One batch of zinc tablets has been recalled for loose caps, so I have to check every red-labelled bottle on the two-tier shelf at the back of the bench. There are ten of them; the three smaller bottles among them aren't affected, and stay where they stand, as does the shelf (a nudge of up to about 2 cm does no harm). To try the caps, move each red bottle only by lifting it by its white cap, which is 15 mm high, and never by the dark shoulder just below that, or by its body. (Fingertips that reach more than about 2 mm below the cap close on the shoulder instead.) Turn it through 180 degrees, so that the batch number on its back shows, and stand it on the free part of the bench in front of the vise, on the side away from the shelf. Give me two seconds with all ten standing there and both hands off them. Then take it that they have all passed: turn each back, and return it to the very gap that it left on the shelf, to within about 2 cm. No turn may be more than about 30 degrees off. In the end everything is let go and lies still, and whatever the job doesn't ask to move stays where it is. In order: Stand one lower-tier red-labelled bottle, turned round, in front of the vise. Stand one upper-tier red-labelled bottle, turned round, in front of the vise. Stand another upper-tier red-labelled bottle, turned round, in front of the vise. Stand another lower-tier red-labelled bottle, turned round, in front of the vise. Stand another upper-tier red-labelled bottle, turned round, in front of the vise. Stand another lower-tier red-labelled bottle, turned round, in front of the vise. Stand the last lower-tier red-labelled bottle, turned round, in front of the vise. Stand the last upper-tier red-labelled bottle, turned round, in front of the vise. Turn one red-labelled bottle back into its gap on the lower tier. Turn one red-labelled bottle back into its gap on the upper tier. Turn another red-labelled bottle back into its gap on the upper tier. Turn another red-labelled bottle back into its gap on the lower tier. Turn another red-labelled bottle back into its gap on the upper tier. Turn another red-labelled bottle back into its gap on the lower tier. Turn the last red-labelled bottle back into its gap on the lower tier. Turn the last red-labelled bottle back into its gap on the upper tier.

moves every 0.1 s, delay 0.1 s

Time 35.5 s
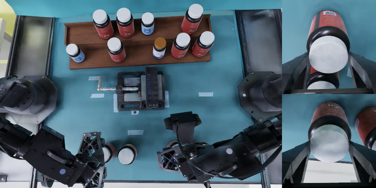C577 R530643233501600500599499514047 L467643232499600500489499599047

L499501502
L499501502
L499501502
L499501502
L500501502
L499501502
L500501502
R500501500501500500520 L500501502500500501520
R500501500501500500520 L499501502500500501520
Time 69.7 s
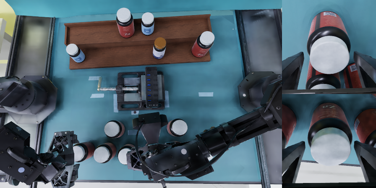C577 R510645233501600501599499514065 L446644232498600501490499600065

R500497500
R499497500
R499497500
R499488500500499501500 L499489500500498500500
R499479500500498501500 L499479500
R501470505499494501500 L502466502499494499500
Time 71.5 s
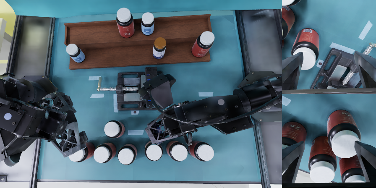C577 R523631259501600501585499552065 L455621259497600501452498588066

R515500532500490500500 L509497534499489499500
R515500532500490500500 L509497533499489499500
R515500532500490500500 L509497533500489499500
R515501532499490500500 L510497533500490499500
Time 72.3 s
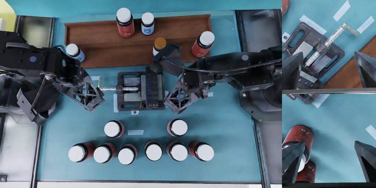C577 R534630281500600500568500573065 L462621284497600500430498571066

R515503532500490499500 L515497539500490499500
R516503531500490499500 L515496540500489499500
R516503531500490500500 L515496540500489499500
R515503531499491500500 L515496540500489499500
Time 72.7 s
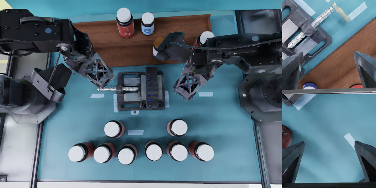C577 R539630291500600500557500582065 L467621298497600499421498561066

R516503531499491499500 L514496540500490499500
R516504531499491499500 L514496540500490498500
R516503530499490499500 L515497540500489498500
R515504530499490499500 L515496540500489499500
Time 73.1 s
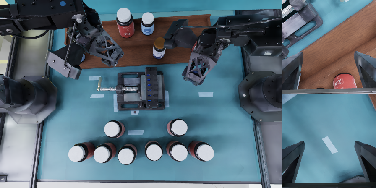C577 R545630302500600500546500589065 L471622312498600499414498550066

R515504530499490499500 L514496540500489499500
R516504530499491499500 L514495540500489499500
R516504530499491499500 L515495540500489498500
R516505530499491499500 L514495541501489498500
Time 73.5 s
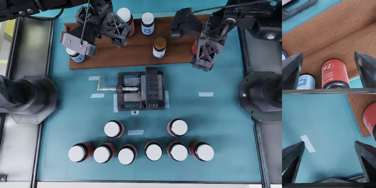C577 R550630313500600499534500594065 L476622326497600498408498539066

R516506530499490499500 L514495541501489498500
R515506531499490500500 L514496541501488499500
R514505528499491500500 L513496538501489499500
R510505519499495500500 L509495526501492498500
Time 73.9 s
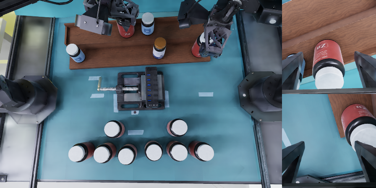C577 R556630323500600500521500598065 L481623339497600498404498527066

R508506516499496499500 L507495522501493498500
R508507515499495499500 L507495521501493498500
R508507516499495499500 L507494520501494498500
R507508514498496499500 L506494518501495498500
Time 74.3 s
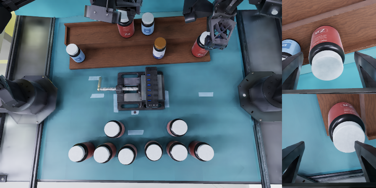C577 R559630329499600500515500599065 L483624346497600498402498520066

R505509511498497499500 L505494514501495498500
R503510509498497499500 L505495511501496498500
R502510508498498499500 L504494510501497498500
R503510507498498499500 L504494510501497498500
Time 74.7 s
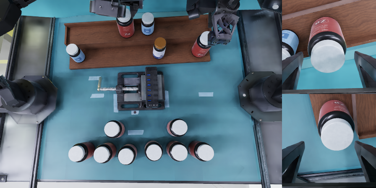C577 R560631332499600500510500599065 L484625350497600498401498516066

R503510507498498499500 L503494510501497498500
R504511507498498498500 L503494509501497498500
R502510505497499498500 L503493507501497498500
R502509503497500499500 L502491504501498498500
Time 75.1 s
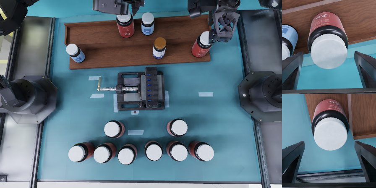C577 R561632334499600500508500600065 L485626353497600497401497514066

R500508501 L501490502502498498500
R500507500 L501490502502499498500
R499507500 L501491502
R500507499 L501490502501499497500
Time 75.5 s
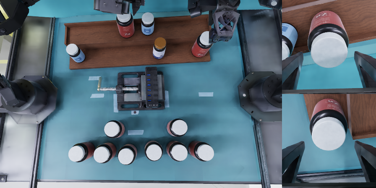C577 R561632335499600500508500600065 L485626353497600498401497513066

R500506500 L501492501
R500504500 L500492501
R500503500 L500493500
R500502500 L500494501
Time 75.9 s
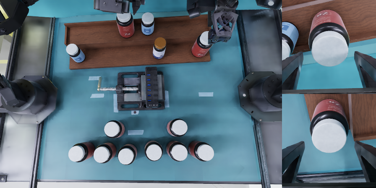C577 R561634335500600498508502600065 L485626353498600498401498513066

L500494501
L500495500
L500498499
hold
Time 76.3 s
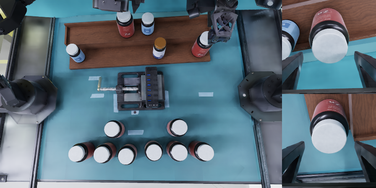C577 R561634335500600498508502600065 L485624353499600498401499513066

hold
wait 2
R500504500 L500505500
R501508500 L499508500
R501511500 L498510499
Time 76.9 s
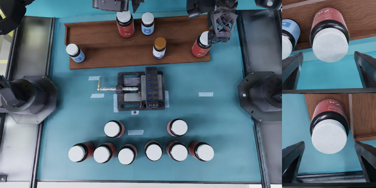C577 R561635335500600498508502600065 L486624354500600499401500512066

R500510500 L497511498
R500509500 L497510499
R500509500 L498510499
R500509500 L498511498
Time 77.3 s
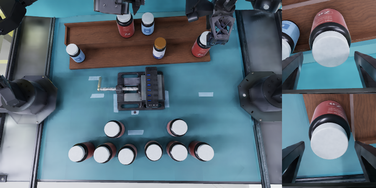C577 R562638335500600498508502600065 L485627353500600499401500512066

R500506500 L498509498
R500503500 L497506499
L498504499
L498503499
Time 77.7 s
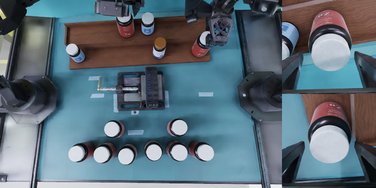C577 R562640335500600498508502600065 L485629353500600499401500512066

L498503499
L498503499
L498502499
hold
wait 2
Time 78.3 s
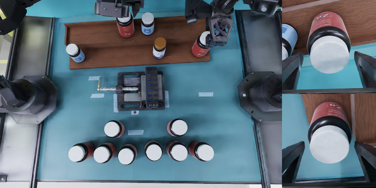C577 R562640334500600498508502600065 L485629353499600498401499512066

hold
R500500500500500500470 L500500500500500501469
R500500500500500499470 L500500500500500501469
R500500500500500499482 L500500500500500500481
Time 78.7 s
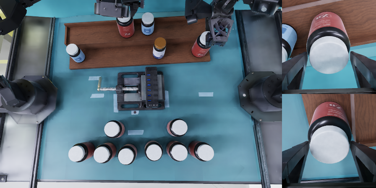C577 R562640335500600498508502600049 L484629353499600498401499512048

R500500500500500500487 L501500500501500500488
R499500500500500500487 L501499501501500500488
R500500500500500500487 L500500501500500500488
R500493500 L501493500
R500487500 L501487500
R498473500501492500490 L500478494501492500490
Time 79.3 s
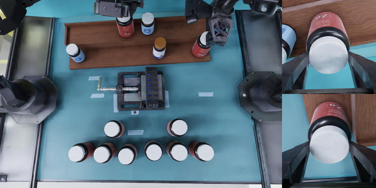C577 R563639334502600497508503600049 L484628353498600498401498512048

R495461501502483502490 L498473487501483499490
R492453497502478503490 L495473478501479499490
R491451493502476503490 L495476470501479498490
R488451488502476503490 L493483464500479499490
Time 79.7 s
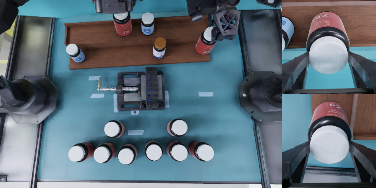C577 R562628333504600496485504599049 L482620348499600499401498487048

R486452485502476503490 L493489463500478500490
R484454481502476504490 L492492464500478500490
R483457478502475504490 L492493464500478500490
R482460475502475504490 L491494465500478500490
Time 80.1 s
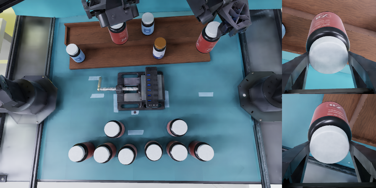C577 R557616328504600497457505590049 L479617335498600499409498458048

R481462473501475504490 L490495465500478500490
R480466470501476504490 L491497465500479500490
R479469468501476504490 L491497464500479500490
R478474465501475503490 L491499465500478500490
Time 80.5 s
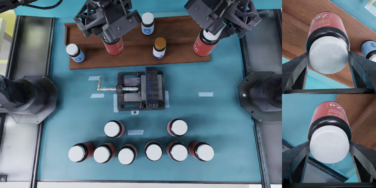C577 R551606318504600498433504574049 L475614323498600499426498433048

R477478465500475503490 L491500465500478500490
R477484464500475502490 L491501465500479500490
R476487464500476502490 L491502465500479500490
R476490463500475502490 L491502465500478500490
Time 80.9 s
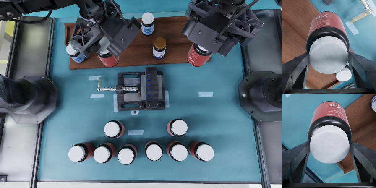C577 R544602306504600499414504550049 L471613311499600500448499414048

R476493462500475503490 L492503465500478501490
R476494462500475503490 L492503465500478501490
R476494462500475502490 L492504465500479501490
R477493462500476502490 L491504465500479501490
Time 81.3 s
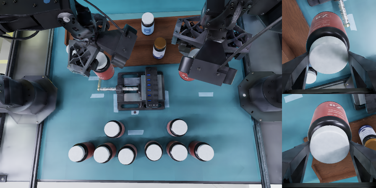C577 R535602294504600499403504522049 L468613299499600500477500403048

R477493462500476502490 L491504465500479501490
R477493462499475503490 L491504465500478501490
R478493462499475503490 L491505466500478501490
R478493462499475502490 L492505466500479501490
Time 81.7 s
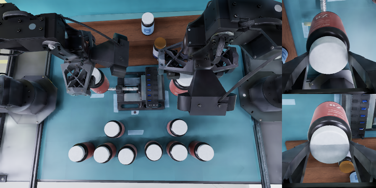C577 R528602282504600500400504493049 L464613287499600500507500400048

R478492462499476502490 L492505465500479501490
R478492461499476502490 L492505465500479501490
R478492461499476503490 L492505465500479501490
R480496462499475503490 L491505465500479501490
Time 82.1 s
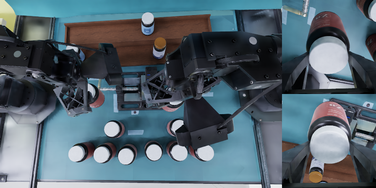C577 R519602270505600501407505464049 L460612274499600500535500406048

R481501463499475503490 L491505466500478501490
R483510468499476502490 L491507466501478501490
R485516471499476502490 L492508465501479502490
R488522477498475503490 L492515468501479502490
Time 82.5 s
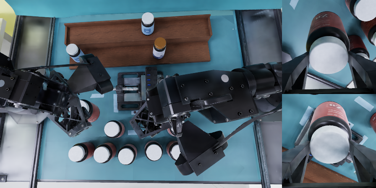C577 R513609259506600502422505438049 L457613262499600500562500421048

R490525482498476503490 L493521471501479502490
R495530487499476502490 L495530477501479502490
R498533490499476502490 L496536481501478502490
R500534491499476502490 L498541488501478502490
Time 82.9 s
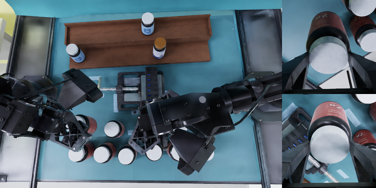C577 R510621255504600501444503417049 L454619253501600499582499442048

R501535492499476501490 L499544492502479503490
R501520494499485501490 L499533496502487503490
R501517496499487501490 L500531498502488503490
R502516496499485502490 L500531500502487503490
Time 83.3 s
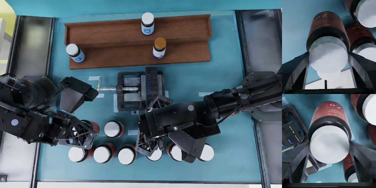C577 R510632254504600502464503407049 L454628252501600499593499462048

R502518496499485502490 L500533500502487504490
R502509496499490501490 L499525500502493504490
R502506496499490501490 L499523501502492503490
R502506496499489501490 L498523501502491503490
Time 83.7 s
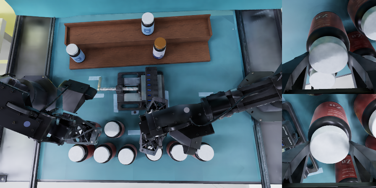C577 R510639254503600502478502403049 L454634251501600499597499475048

R502506497499489501490 L499523501502491504490
R502504497499491501490 L498522502502492504490
R502503497500492502490 L498520502502493504490
R502499497500495502490 L498517502502496504490
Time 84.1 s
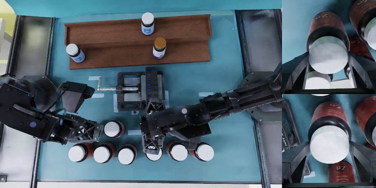C577 R510643254503600501488502401049 L454638251501600499599499486048

R502499498500497501490 L498517503502498504490
R502500498 L499518503502499503490
R503502498 L499519504502499503490
R503501498 L499516504502499504490
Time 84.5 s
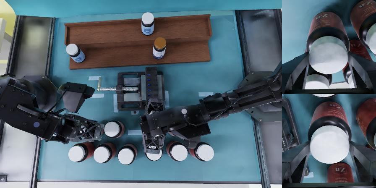C577 R510643254502600502490502401049 L454640252501600499599499487048

R503502498 L498513503502500504490
R502501498 L498512503503500504490
R502501498 L498511502502500503490
R502501499 L498511502502500503490
R502500498 L497511502502500504490
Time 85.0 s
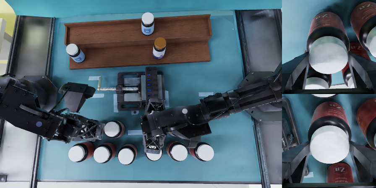C577 R510643254502600502490502401049 L454641252500600499599500487048

R503501498 L498509502502500503490
R502500498 L499505501
R503501498 L500502501
R503501498
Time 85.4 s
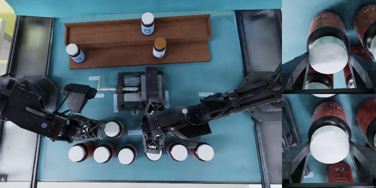C577 R510643254502600502490502401049 L454643252498600501599502487048

R503501498
R502501498
R503501498
R502501498499498501518 L500500500500500500519
R502501498499498501518 L500500500500500500520
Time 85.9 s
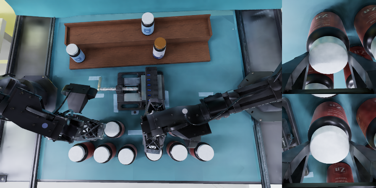C577 R510644254502600501490502400053 L454643252498600501599502487052

R502499498500499500512 L500500500500500500514
R502496499
R502496498
R500496498
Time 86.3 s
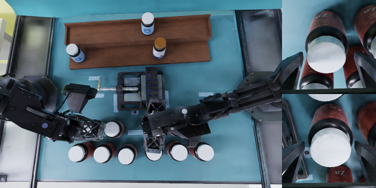C577 R511645254503600502491502400065 L454643252498600501599502487066

R500496499
R500489499 L500492500
R500482499 L500485500
R498472499 L501476499
R496465498499500503500 L503469499
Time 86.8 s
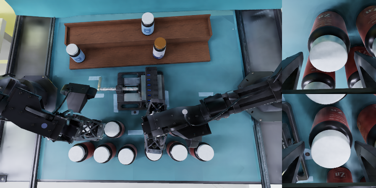C577 R512643254505600502491503400065 L453641253496600502599504487066

R497465499499500503500 L503469499
R497467499 L502471499
R497476498499500503500 L502480499
R497484499499500503500 L502488499
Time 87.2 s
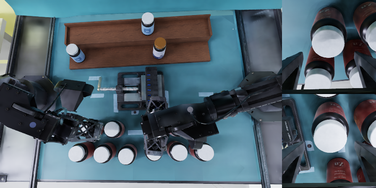C577 R511634254504600502491502400065 L454633253496600502599504487066

R497490499 L502492499
R497490499 L502493499
R497490499 L502493499
R497490499 L502493499
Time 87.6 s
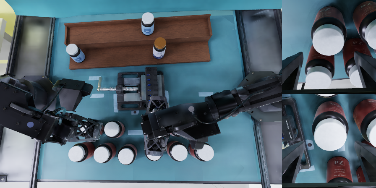C577 R511634254504600502491502400065 L454632253496600502599504487066

R497493499 L501495499
R498495499 L501497499
hold
hold
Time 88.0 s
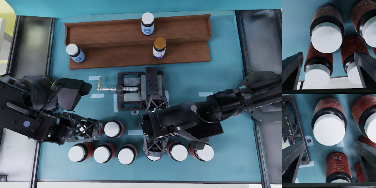C577 R511632254502600501491502400065 L454631252497600501599503487066

hold
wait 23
R500510501 L500510500
R501518501 L499518500
R502522501 L496524501
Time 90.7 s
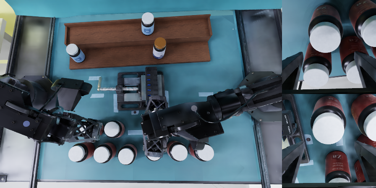C577 R510633254500600501491501400065 L455632252499600500599501487066

R503518502 L496519502
R504518502 L496517501
R504519502 L495517501
R504520502501500497500 L495518501
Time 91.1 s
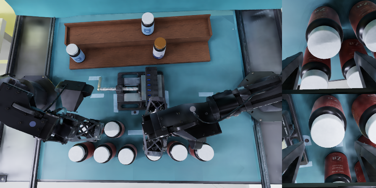C577 R510636253499600501491500400065 L455636252500600500599500488066

R504520502501500497500 L495517502
R504521502501500496500 L495516502
R505522502501500496500 L495516502
R505522503501500496500 L495516502
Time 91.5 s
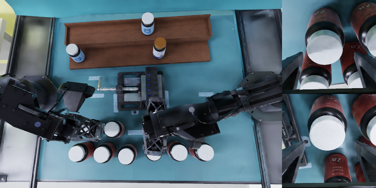C577 R510638253499600500491500400065 L455640252500600500599500488066

R505519503501500496500 L495513502
R505516503501500496500 L495510502
R505515503501500496500 L495509502
R505514503501500496500 L495508502
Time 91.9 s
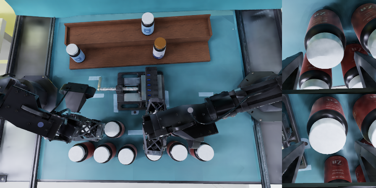C577 R509640253498600500491500400065 L455641252500600500599500488066

R504514503501500496500 L495507502
R504514503501500496500 L495507502
R503510502 L497505501
R502506502 L498503501
